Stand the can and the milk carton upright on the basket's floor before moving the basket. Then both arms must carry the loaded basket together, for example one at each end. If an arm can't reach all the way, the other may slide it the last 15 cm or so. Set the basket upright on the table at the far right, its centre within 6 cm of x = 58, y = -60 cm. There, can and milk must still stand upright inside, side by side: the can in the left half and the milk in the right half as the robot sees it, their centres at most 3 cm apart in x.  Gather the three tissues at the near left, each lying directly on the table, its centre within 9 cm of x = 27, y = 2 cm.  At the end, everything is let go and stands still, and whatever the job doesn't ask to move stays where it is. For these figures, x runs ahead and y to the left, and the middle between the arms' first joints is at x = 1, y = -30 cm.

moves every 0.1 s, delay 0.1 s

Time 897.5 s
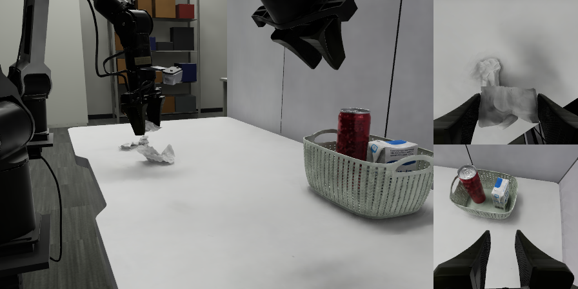C513 R535501382557574537557498418029 L457545471508600496472498404068

L482502531500497500500
L478502537500496500500
L483503528
L483504527499498500500
L482504530499497500500
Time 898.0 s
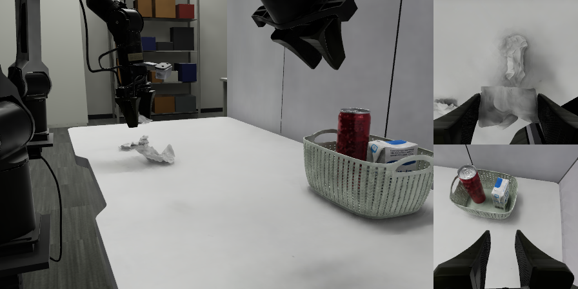C513 R535501382557574537557498418029 L450543482509600497478499402068

L478505536499496500500
L483505527
L483506527500498500500
L482507529500497500500
L478507535500496500500
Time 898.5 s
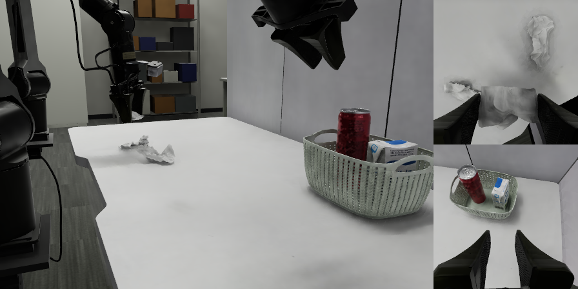C513 R535501382557574537557498418029 L443543495509600497485499401068

L482507527
L482508527499498500500
L481509529499497500500
L478510535499496500500
L483509526
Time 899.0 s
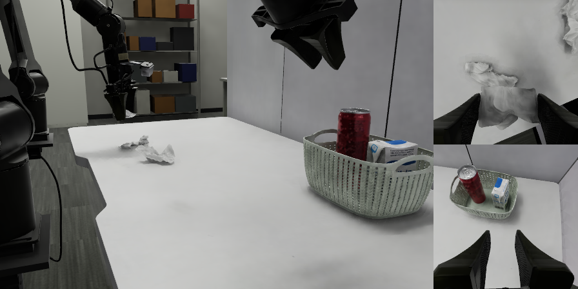C513 R535501382557574537557498418029 L435544509510600497493498400068

L483510526500498500500
L482511529500497500500
L478512535500496500500
L483510525
L484515524499498500500
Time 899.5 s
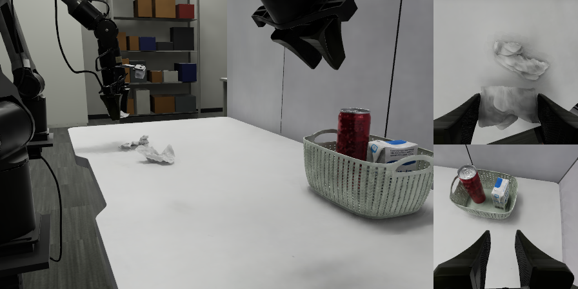C513 R535501382557574537557498418029 L428546521510600498499498400068

L483520526499497500500
L481524528499497500500
L485534519
L490542510499500501500
L494540503
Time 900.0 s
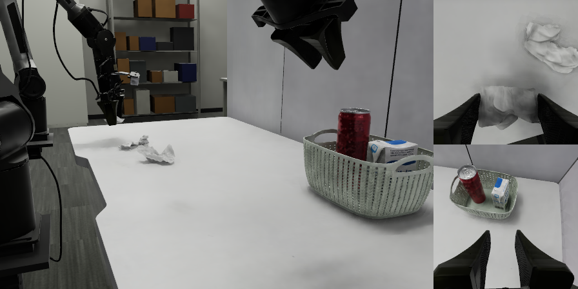C513 R535501382557574537557498418029 L424555530511599498503498400068

L496534501
L497523499
L496517498
L495511497500501501518
L494509497500501502518
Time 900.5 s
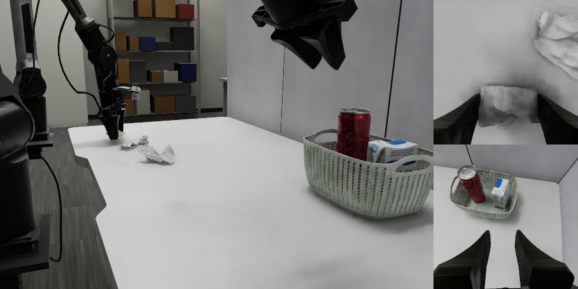C513 R535501382557574537557498418029 L424562531512599498504498400075

L494508497499500502510
L493508497
L494507497
L494507497
L494494497
L494481497
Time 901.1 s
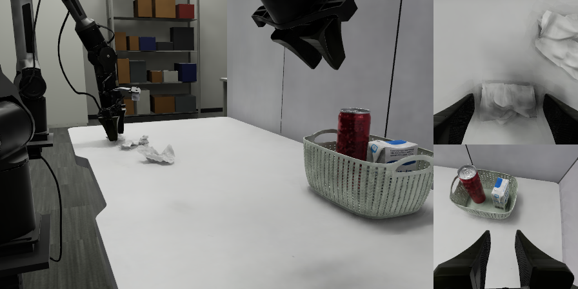C513 R535501382557574537557498418029 L424562531512599499505498400084

L499466488499504501500
L506457481499506501500
L513468471499508500500
L517482465499509500500
L519492463499510500500
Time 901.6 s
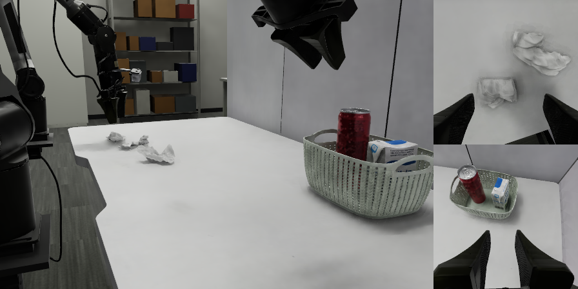C513 R535501382557574537557498418029 L428548523512599496497497400084

L521495464500510499500
L522496464500510499500
L522497464500510499500
L522499464500510499496
L522500463500510500500
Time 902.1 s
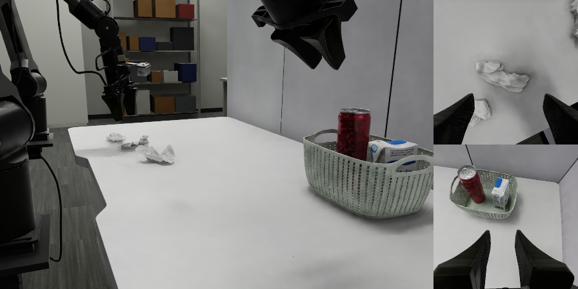C513 R535501382557574537557498418029 L438545509516599494484497401083

L521500464500510500500
L521500464500510500500
L522500463500511500500
L522500464500511500500
L520501466500510500495
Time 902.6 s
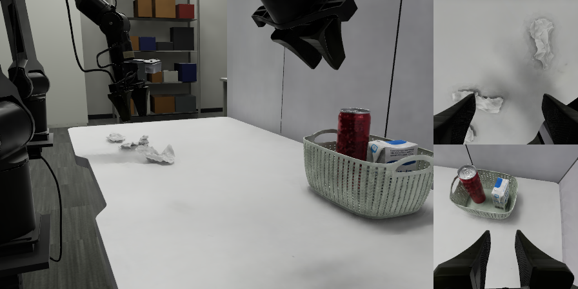C513 R535501382557574537557498418029 L448542494517598491471497404081

L517502470500509500495
L514503474501508500495
L512503479501507500500
L507504487501505501500
L505505490501504501500
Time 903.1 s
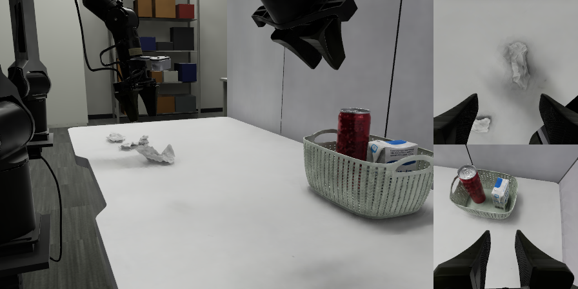C513 R535501382557574537557498418029 L455541484518598489462497408075

L505505490501504501500
L505505490501504501500
L505505491501504501500
L504506492501504501500
L504506491501504501500
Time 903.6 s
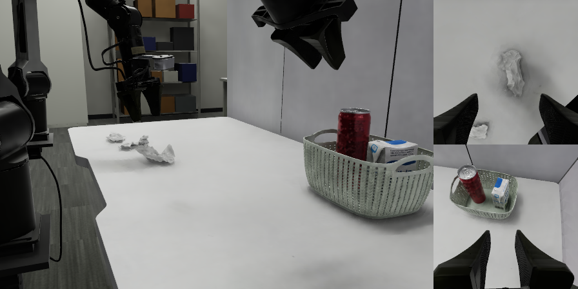C513 R535501382557574537557498418029 L457540481518598489459497409075

L504506491501504501500
L502506494501503501500
L501506497
L500506498
L500506499
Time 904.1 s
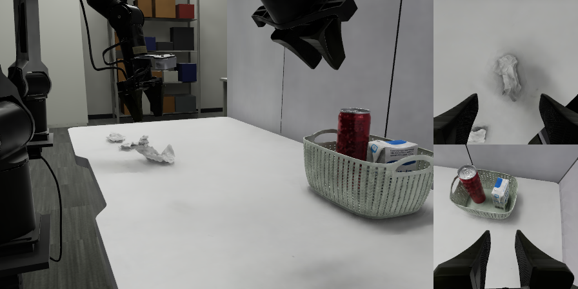C513 R535501382557574537557498418029 L458540479518598488458497409075

L499507499
L499507499
L499507499
L499507499
L499507499
L499507499
L499506499
L500504499
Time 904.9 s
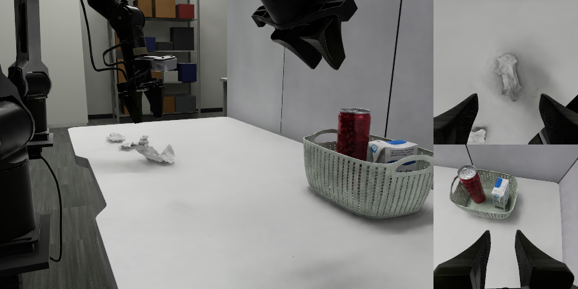C513 R535501382557574537557498418029 L458541479517598489457497410075

hold
hold
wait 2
L500511500500497499500
L499521500500493499500
L499534499500490500500
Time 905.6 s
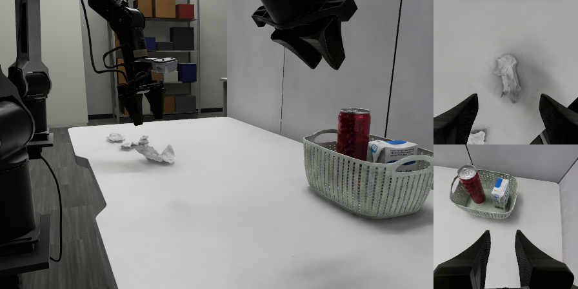C513 R535501382557574537557498418029 L458544478518598490459498409075

L500542499499490500500
L501534499499493500500
L503530499499496500500
L505528499
L504526499
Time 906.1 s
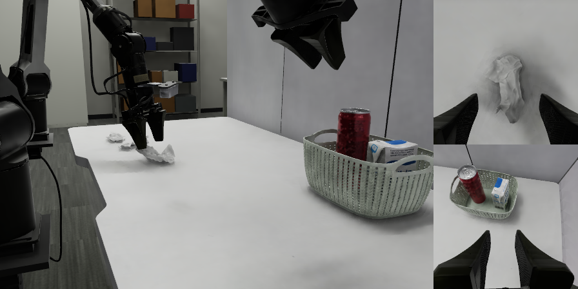C513 R535501382557574537557498418029 L459558477519598490466497406075

L502522500
L500515501
L500511502
L499508502
L498507502
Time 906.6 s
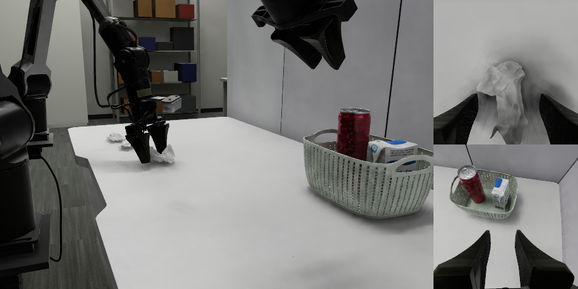C513 R535501382557574537557498418029 L461564476519598490466497406075

L498505502501499500460
L498503503501499501460
L497502502500499501460
L497502502500499501460
L497502502500499501468
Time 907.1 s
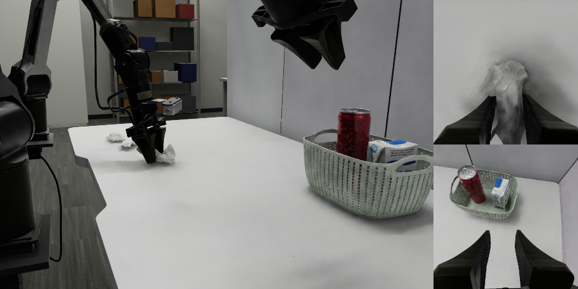C513 R535501382557574537557498418029 L461565477519598491466498406030

L497502502500499501471
L497502502500499501471
L497501502500499501471
L497492502
L497482502
L497470502
L499460501
L499460500
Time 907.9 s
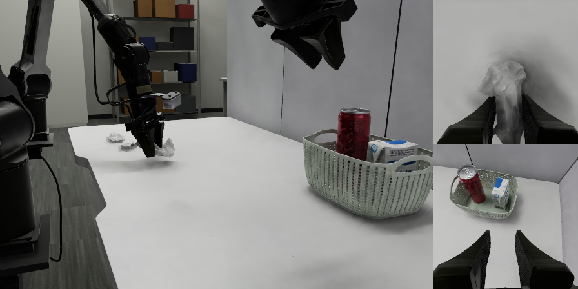C513 R535501382557574537557498418029 L460558478518598492467498406029

L499463499
L499476499
L498486499
L498493499
L499495499
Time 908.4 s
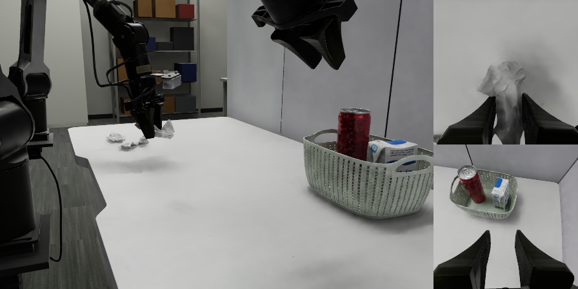C513 R535501382557574537557498418029 L460550478518598492467499406029

L499495499
L499495499
L499495499
L499495499
L499495499
L500496499
L500497499
hold
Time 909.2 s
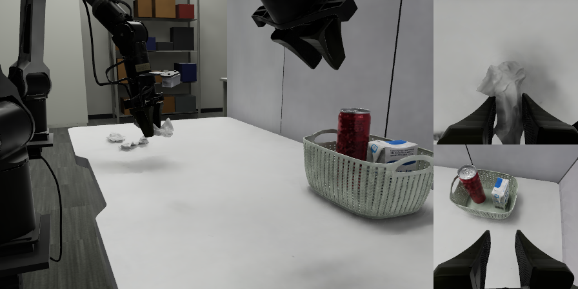C513 R535501382557574537557498418029 L460549477518598492467498406029

hold
hold
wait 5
L497501515500498500490
L494501529500495500490
L490503541500493500490
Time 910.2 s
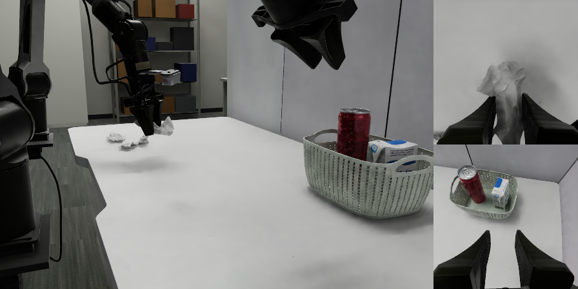C513 R535501382557574537557498418029 L460548480519598491468498405029

L488505546500493500490
L488505546500493500490
L491504533500495500490
L492504532500495500490
L490504536500494500490
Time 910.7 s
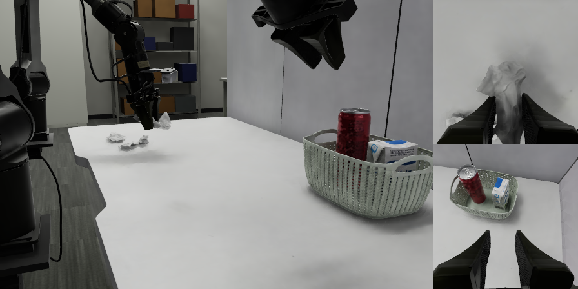C513 R535501382557574537557498418029 L456548495519598493477497403029

L489504543501493500490
L490504533501495500490
L490504533500495500490
L489505536500494500490
L488505543500493500490
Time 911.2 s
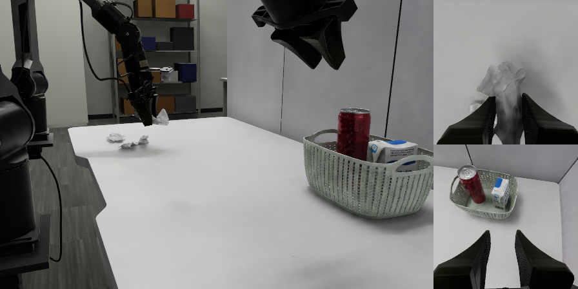C513 R535501382557574537557498418029 L453549510520598495486497401029

L490505532500495500490
L490504532500495500490
L489504536500494500490
L487504542500493500490
L489504532500495501490
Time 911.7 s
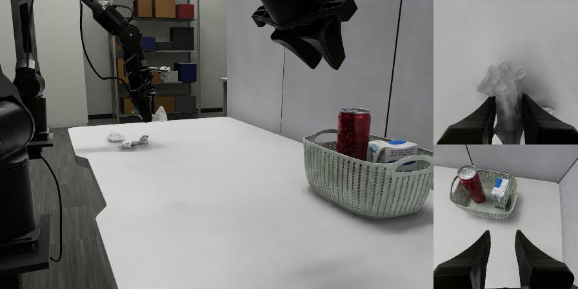C513 R535501382557574537557498418029 L449549524521598496494497400029

L490509531500495501490
L490514534500495501490
L490517537500494501490
L494527528500496500490
L498536519
